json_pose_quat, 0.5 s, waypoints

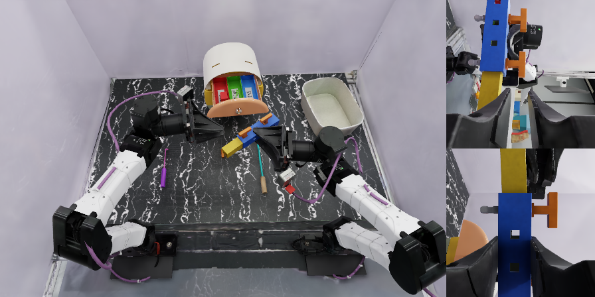R 230 -52 313, 9 100 3, -2 -2 100, 32. L 231 52 352, 17 -99 -3, 1 -3 100, 21. Camera -178 25 951, 50 2 -86, 0 -100 -3
{"right": {"position": [0.230, -0.052, 0.313], "rotation": [0.039, 0.024, 0.698, 0.715], "gripper": 0.032}, "left": {"position": [0.231, 0.052, 0.352], "rotation": [0.693, 0.716, 0.063, 0.056], "gripper": 0.021}}

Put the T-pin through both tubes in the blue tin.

{"right": {"gripper": 0.000}, "left": {"position": [0.216, 0.000, 0.351], "rotation": [0.707, 0.704, 0.031, 0.058], "gripper": 0.022}}
